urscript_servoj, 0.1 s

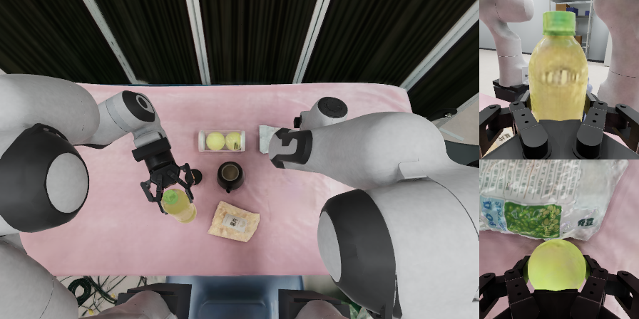R joints 20 22 -14 -136 14 157 -54, 503 -209 35, 0 1 -100, 5 -100 -1, 62. L joints 11 28 -6 -119 -24 69 119, 296 158 189, -87 -47 -14, -47 88 0, 60. Camera 152 -12 873, 38 2 -93, 5 -100 0
servoj([0.3514, 0.3858, -0.2454, -2.3676, 0.2516, 2.7364, -0.9434]) # right
rq_move(70) # right
servoj([0.1852, 0.4938, -0.1074, -2.0821, -0.4209, 1.2071, 2.0803]) # left
rq_move(75) # left

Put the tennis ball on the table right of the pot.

servoj([0.4289, 0.2511, -0.3098, -2.3973, 0.1561, 2.6281, -0.7709]) # right
rq_move(190) # right
rq_move(193) # left
